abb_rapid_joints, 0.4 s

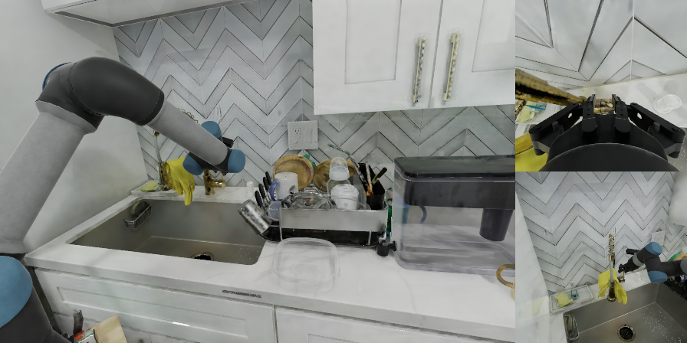R joints -158 -47 86 -164 -67 -2, 656 522 117, 33 57 -75, 58 -75 -31, 35. Camera 176 -480 464, 54 78 -32, 81 -59 -9
MoveAbsJ [-157.6,-47.4,86.1,-163.6,-66.7,-1.9], vmax, fine, tool0;
g_MoveTo 34.9;

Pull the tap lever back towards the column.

MoveAbsJ [-156.6,-48.0,86.0,-163.3,-67.1,-1.0], vmax, fine, tool0;
g_MoveTo 34.7;
